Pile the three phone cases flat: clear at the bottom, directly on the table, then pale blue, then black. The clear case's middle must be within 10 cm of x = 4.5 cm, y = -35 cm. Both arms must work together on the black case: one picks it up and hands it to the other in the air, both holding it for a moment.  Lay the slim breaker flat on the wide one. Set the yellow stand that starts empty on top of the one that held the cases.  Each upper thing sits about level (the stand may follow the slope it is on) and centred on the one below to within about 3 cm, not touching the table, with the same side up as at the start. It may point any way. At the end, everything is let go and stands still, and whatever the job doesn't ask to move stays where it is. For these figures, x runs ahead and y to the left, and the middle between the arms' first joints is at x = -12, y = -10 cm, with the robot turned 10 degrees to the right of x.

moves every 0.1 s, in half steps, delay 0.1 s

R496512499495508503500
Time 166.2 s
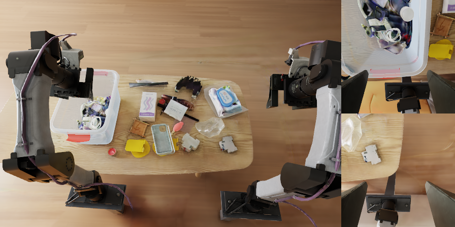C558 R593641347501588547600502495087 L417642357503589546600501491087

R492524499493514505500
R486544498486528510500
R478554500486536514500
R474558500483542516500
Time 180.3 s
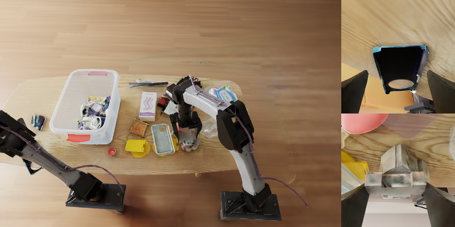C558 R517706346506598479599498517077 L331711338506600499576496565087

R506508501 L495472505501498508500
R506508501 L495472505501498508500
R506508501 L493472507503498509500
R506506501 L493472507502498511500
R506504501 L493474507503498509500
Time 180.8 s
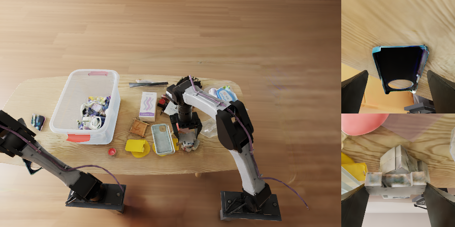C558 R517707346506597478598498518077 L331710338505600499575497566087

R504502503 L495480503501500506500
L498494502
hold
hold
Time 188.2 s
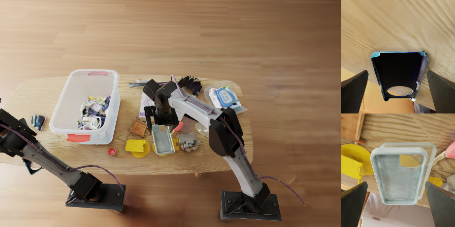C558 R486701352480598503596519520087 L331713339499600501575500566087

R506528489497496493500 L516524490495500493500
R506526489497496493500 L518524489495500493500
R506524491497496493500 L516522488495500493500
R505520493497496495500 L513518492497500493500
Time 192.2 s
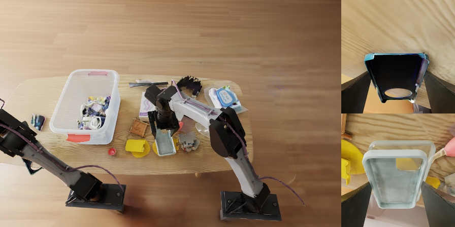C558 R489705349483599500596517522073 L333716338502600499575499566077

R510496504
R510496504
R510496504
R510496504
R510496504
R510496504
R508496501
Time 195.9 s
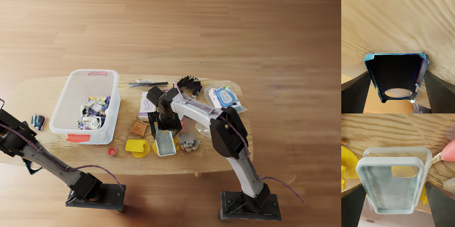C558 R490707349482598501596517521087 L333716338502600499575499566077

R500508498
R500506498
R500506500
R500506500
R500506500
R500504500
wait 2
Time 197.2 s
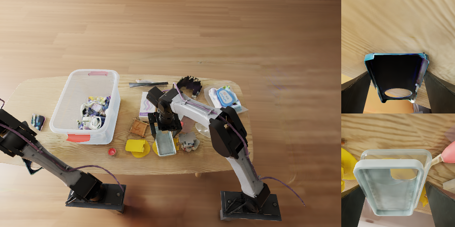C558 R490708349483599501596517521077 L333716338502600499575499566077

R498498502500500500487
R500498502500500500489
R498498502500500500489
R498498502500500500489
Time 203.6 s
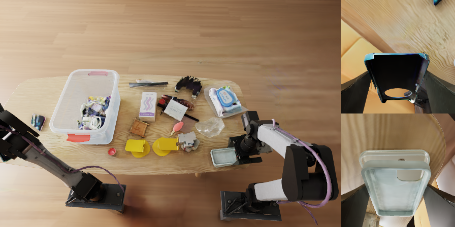C558 R569715327501600498514498401076 L332670339483598510575506566077

L502508500
L500506500
L500508500
L500506500
L500506500
L500506500
L500506500
L500506500
L500506500
L500506500
L500506500
L500506500
L500506500
L500506500
L515486505504498499490
L531464511510494502490
L550444516518492503490
L567424525524490504490
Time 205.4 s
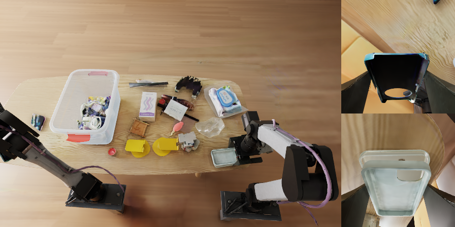C558 R569715327501600498514498401076 L334670339485598510574504568077

L576406529529490507490
L559424524525490506490
R498500500500500500514 L563440524524490502490
R498500500500500500512 L569450525523490496490
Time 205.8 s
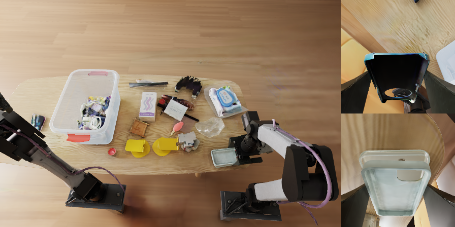C558 R569715327501600499514498401077 L343659342481596520571500571077

R498500500500500500509 L580444533527490496490
L565446527525490498490
R497500504 L570448528523490496490
R499500506 L576456529522488491490
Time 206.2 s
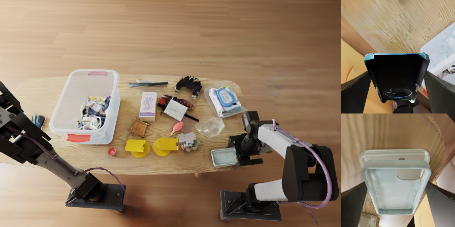C558 R569715327501600499514499401087 L352654345482594527568492573077

R498500510 L590460533523488485490
R498500510 L573464526520490489490
R498484514 L577466525518490487490
R497466516 L585470526517488484490
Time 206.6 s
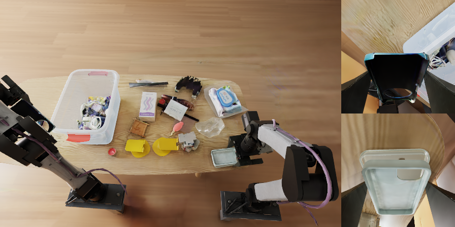C558 R569715326501600498514498401087 L363651349486593533565483574077

R498450524504502501500 L596472530517488481490
R497458528508502501500 L577474523515490484490
R495452528510502502500 L578476521513488482490
R494444521506500501500 L584482522509486479490
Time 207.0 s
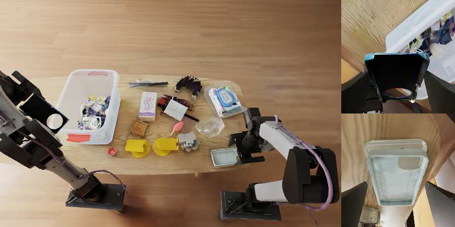C558 R569709327501600497514497401087 L374649353492593537560475576077

R494434523508500501500 L597484526508486477490
R494448525510502502500 L576482521509488481490
R490444527516502503500 L576482519511486484490
R484438526517502505500 L582484519510486486490
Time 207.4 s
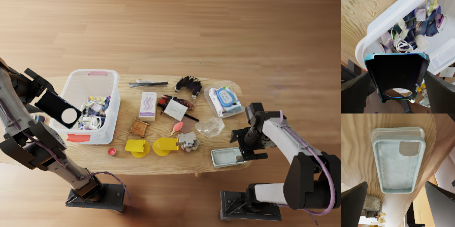C558 R569702328501600498513498401087 L386649357499593537554469578077

R479424531523502506500 L595482528513486484490
R479438529521502506500 L572480520512486488490
R473436530523502508500 L570482520514484488490
R464432533523502510500 L575488522516484488490
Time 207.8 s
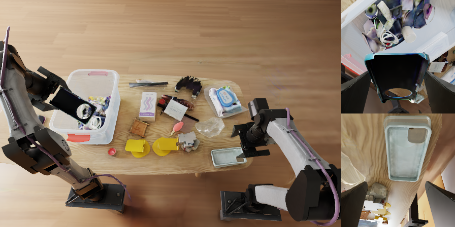C558 R568693330500600507513507401087 L397649361503592540550464579077

R459418540527502510500 L591488525516484486490
R466434535523502510500 L568486515514484490490
R462442536523504510500 L564488515512482490490
R455444539521502509500 L568494519514482490490
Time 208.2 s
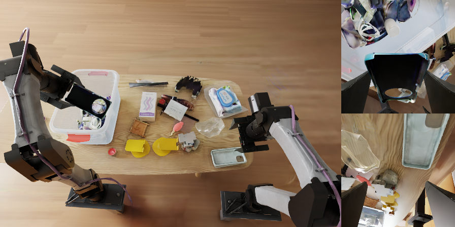C558 R563684334498598519512520403087 L411649365506588547545456578077

R448438548525504510500 L582498521514482488490
R459446542523504508500 L561494512510482489490
R460452546525506508500 L557496513510480489490
R457450552529506509500 L562498520514480490490
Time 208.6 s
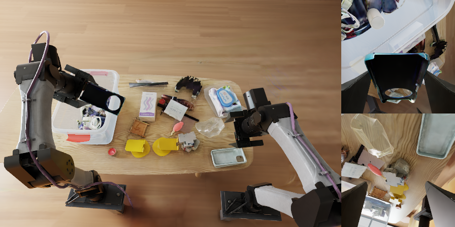C558 R557678339494596529510529405087 L423651369508585552539450577077

R452444561533506507500 L576502521514482490490
R464452547525506506500 L555498513510482491490
R461452550525506506500 L552500515510480491490
R454452557528506505500 L556502519514478490490
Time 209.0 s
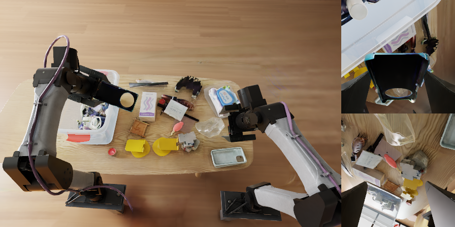C558 R550673346491590542508542410087 L434653373509582556534445576077

R444446568532506505500 L571506522514480488490
R459462554522506504500 L548500514511480492490
R461466554522508504500 L546502516511480492490
R453460561526508504500 L551504521514480490490
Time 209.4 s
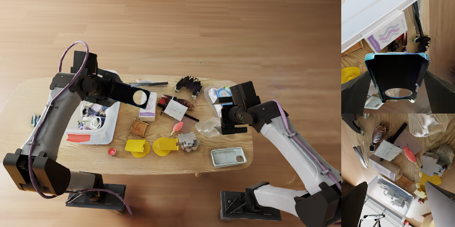C558 R543667354489583554506555417087 L446656376509579561528439574077

R442454568529506507500 L567510523514480488490
R459464554522506504500 L546506516511482492490
R459466552520508503500 L546508518510480491490
R452460559524506504500 L551514525511480492490
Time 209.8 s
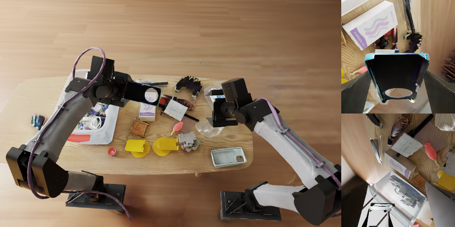C558 R536663362487575564503565424087 L456658379510574566522433571077

R440454567529506507500 L566520529512480490490
R457466552522506504500 L545522522507482493490
R462480544514506502500 L543522523507480493490
R465486543512506502500 L542516525509482493490
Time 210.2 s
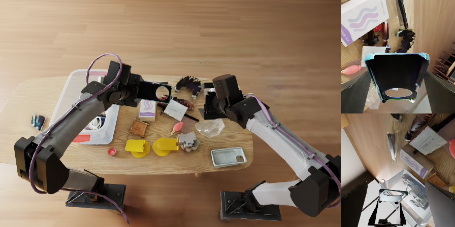C558 R529659370486567573500574432087 L467661382510570571516429568077

R463486543512504502500 L549516524509484493490
R466490537508502501500 L538518518507484493490
R470488532508502501500 L528512517507486495490
R471490530508502501500 L520508513505486495490
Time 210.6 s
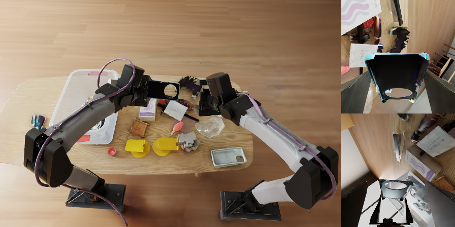C558 R525660374487565575499576435087 L475664385509567574510426566077

R471492526506502501500 L518506513505488497490
R473494526 L516504513507490497490
R474494524 L516500513507492497490
R474492524 L514500510505492497490
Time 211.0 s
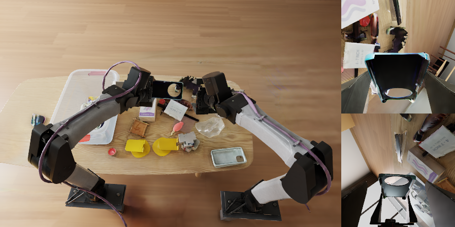C558 R523661377487564576499576435087 L479665387508565575507424565077

R474494522 L515504509505492497490
R474494522 L516500511505494497490
R477492518 L511498508504494499490
R479488517 L505498507504494499490
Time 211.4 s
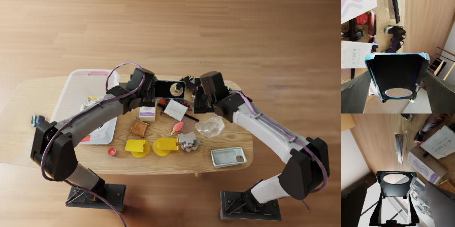C558 R521662378487564576499576435087 L481667387507565575506424565077

R481486515 L503492507504496499490
R484486514 L503492507504496499490
R484488514 L503494505
R484488514 L501492504
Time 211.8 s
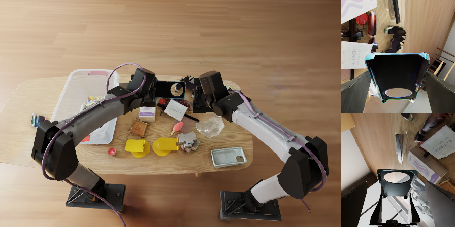C558 R521661379487564576499577436087 L481667387506565576506424564077

R486492510 L501492504
R493496505 L501494504
R497496504 L503494505
L502496502
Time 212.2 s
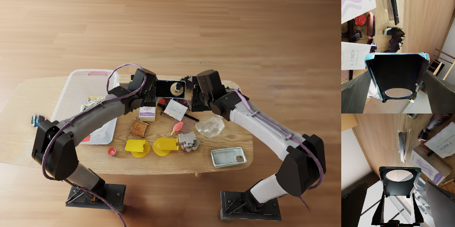C558 R519661380487563577498577437087 L481667388505564577505423564077

L502494502
L502494502
L502494502
L502494500
L502494500
L502494500
L502494502
L502494502
L502494502
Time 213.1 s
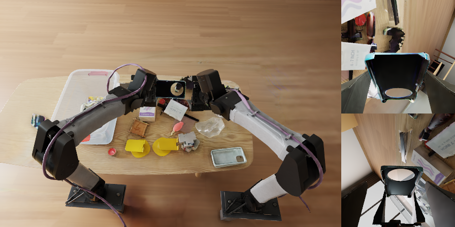C558 R519660380487562577498578437087 L481667388506564577505423564077

hold
hold
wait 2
R491508503498500502500
R481514505498502502500
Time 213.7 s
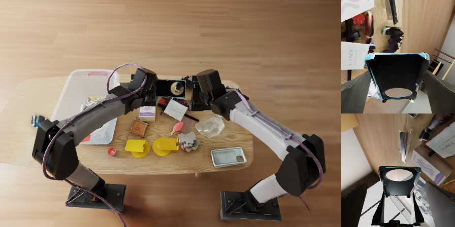C558 R519660380487563577498577437087 L481666388506564577504423563077

R483512503
R485510506498504502500
R489506508499506504500
R489506508499506504500
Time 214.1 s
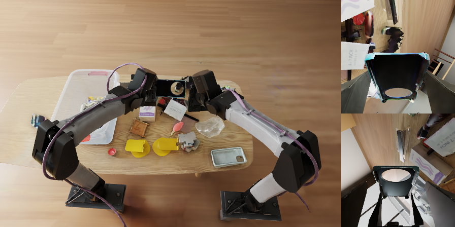C558 R516662381487564576497576436087 L481666388506564577504423563077

R489510506
R490508511
R492506513
R492506513
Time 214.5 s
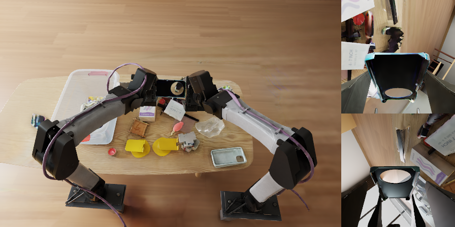C558 R513664382487564576496576435087 L481666388506564577504423563077

R497504508
R499500504
hold
hold
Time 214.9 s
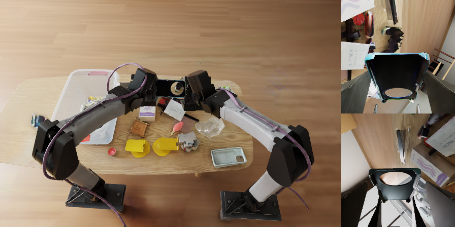C558 R513665383487564576496576435087 L481666388506564577504423563077

R497500508
R492502513
R492504511
R492508509
R492508509
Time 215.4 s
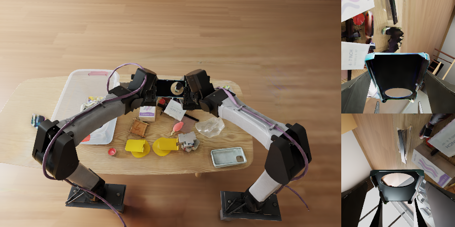C558 R512666385488564576495576435087 L481666388506564577504423563077

R492506511
R492508511
R490508511
R490508509
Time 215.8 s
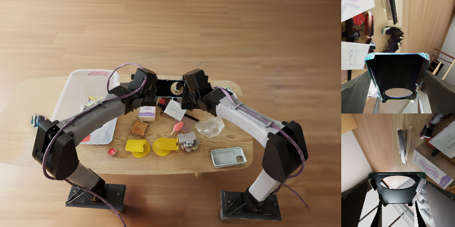C558 R510667386488564576495576435087 L481666388506564577504423563077

R495504505
R497502504
R500500502
hold
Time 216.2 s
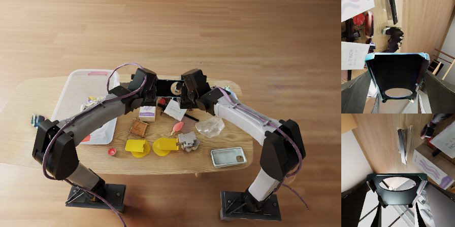C558 R509667387488564576495576435087 L481666388506564577504423563077

R502502500498500498479
R502502500498500498479
R500500502500500500488
R500500502500500500490
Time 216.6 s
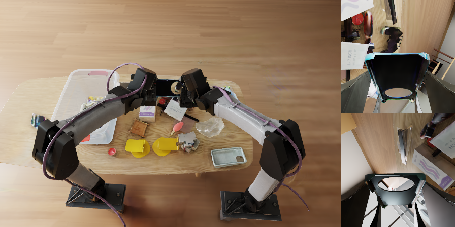C558 R509667387488564576496576435077 L481666388506563577504423563077

R502502500500500500490
R502502500500500500490
R500502500
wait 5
L500502498500500500514
L500502498500500500511
L500502498500500500509
